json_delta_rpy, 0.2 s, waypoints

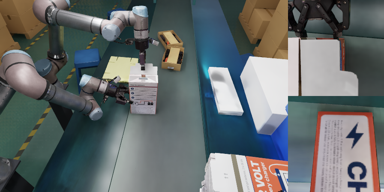R 606 211 112, 90 8 -43, -9 100 0, 69. L 664 294 293, 9 -23 -97, -9 97 -24, 87. Camera 789 -594 961, -10 70 -71, 99 14 0

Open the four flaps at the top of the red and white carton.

{"right": {"rotation": {"roll": -0.1, "pitch": 0.0, "yaw": 0.0}, "grip": 0.33}, "left": {"position": {"x": -11.6, "y": -1.8, "z": -4.8}, "rotation": {"roll": 1.3, "pitch": 1.1, "yaw": -0.1}}}
